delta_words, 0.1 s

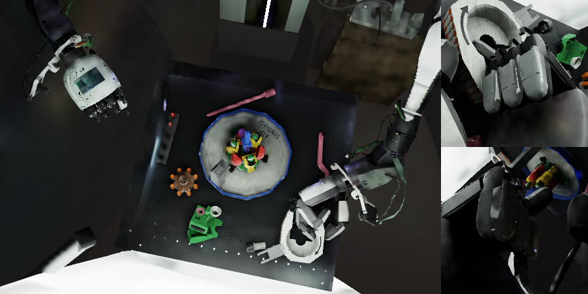R -216 978 363, 45 89 7, -47 17 87, 18, tips 20 94 72, 20 51 76, 16 74 8, 35 72 0, 52 73 -14. L 234 1149 86, 4 75 -66, -100 2 -4, 16, tips 33 -89 66, 30 -45 68, 20 -72 11, 36 -69 -3, 50 -67 -14. Camera 1182, 0 97 25, 100 0 0

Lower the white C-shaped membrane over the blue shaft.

R right 0 tipaway 0 open 6t500500500i500500500r500500500 L right 4 up 26 near 4 tipnear 1 ccw 1 tipleft 1 close 16t500500500i500501500
